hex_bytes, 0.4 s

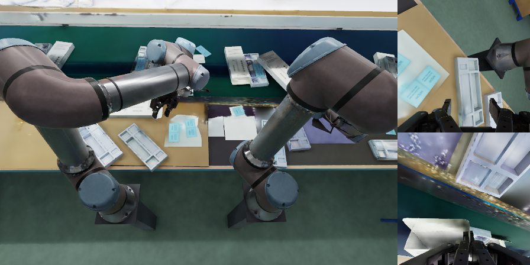R 484 831 718, -35 71 61, -87 0 -49, 3. L -148 767 509, -37 80 -48, -62 -59 -51, 64. Camera 930, 2 87 49, 100 -2 0

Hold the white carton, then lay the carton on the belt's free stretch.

864AF971D57180755AFFD8E054369F47DBB95AC463
